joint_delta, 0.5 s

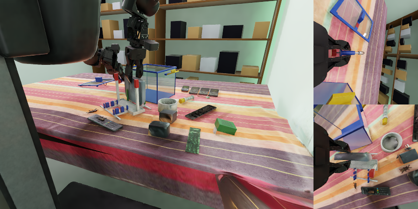R joints 65 -156 -46 -113 59 -36 21, 360 -62 127, 10 18 -98, -86 51 0, 31. L joints -49 32 -76 -85 91 5 61, 592 140 61, 73 13 -67, 17 -99 0, 18. Camera -361 -415 321, 88 28 -38, 31 -95 0

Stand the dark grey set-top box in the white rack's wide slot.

R510499505504508506500469 L500500500500500500500482
